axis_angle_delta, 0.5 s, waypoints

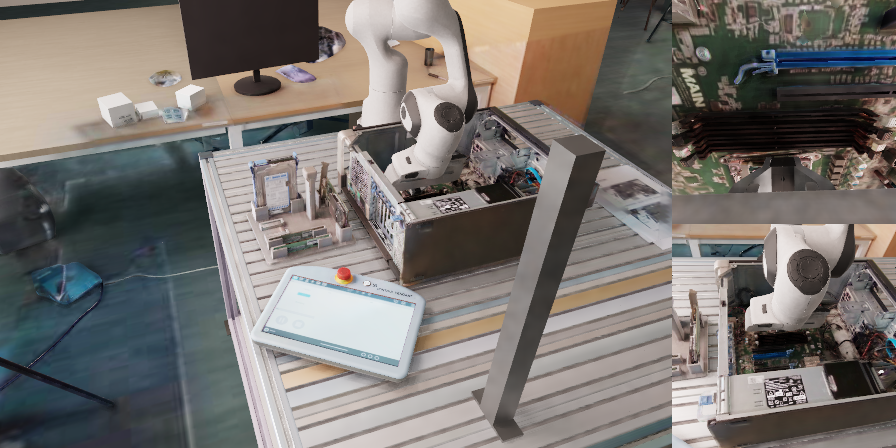R 333 183 45, -31 -25 -92, 63 -78 0, 0. Camera 1487 402 812, -74 -28 -60, -36 93 0

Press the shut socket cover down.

position: 0.2 0.0 -0.3; rotation: 0.60 -0.70 0.37 1.3
